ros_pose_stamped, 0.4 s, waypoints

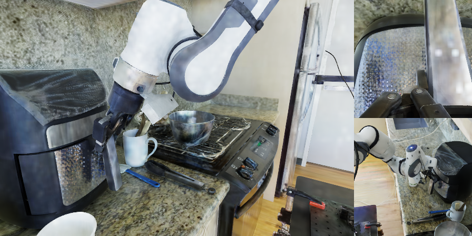R 611 245 177, 46 13 -88, -27 96 -1, 42. Camera 216 536 368, 52 -81 -26, -84 -54 1
pose: {position: {x: 0.6107, y: 0.2447, z: 0.1768}, orientation: {x: -0.134, y: 0.960, z: 0.032, w: 0.245}}
gripper: {position: 0.0420}

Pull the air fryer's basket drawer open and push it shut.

pose: {position: {x: 0.6074, y: 0.2458, z: 0.1781}, orientation: {x: -0.138, y: 0.961, z: 0.033, w: 0.237}}
gripper: {position: 0.0812}
